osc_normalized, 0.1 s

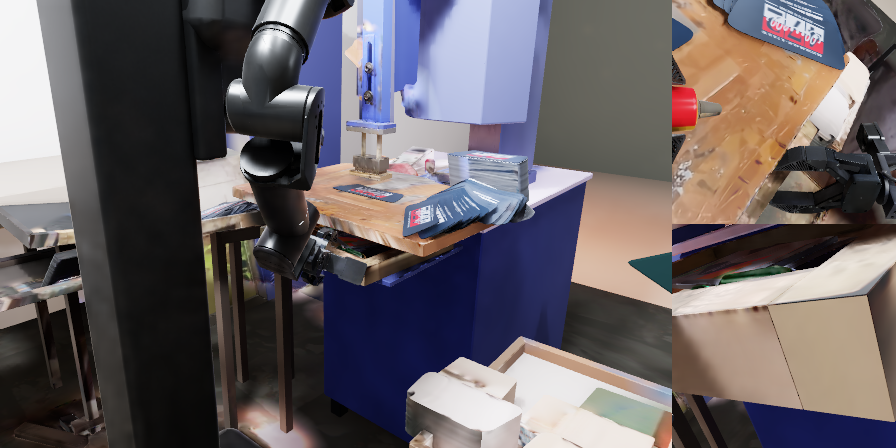R 172 -78 -96, 79 47 -41, -48 4 -88, 81. L 307 93 141, -16 -74 -65, -65 58 -50, 29. Camera -658 -868 362, 70 64 -31, 67 -74 0

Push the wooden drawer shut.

[0.007, 0.005, -0.009, 0.000, 0.000, 0.000, -0.51, 0.000, 0.000, 0.000, 0.000, 0.000, 0.000, 1.00]
